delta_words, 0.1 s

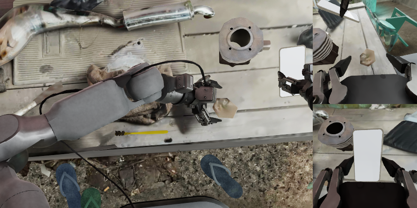R 399 1001 320, -7 76 65, 100 0 10, 81. L 195 1046 232, 75 67 -4, -5 0 -100, 97. Camera 1119, 0 98 22, 100 0 0

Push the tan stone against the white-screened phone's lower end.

R tipaway 0 close 41 L right 3 down 9 open 1
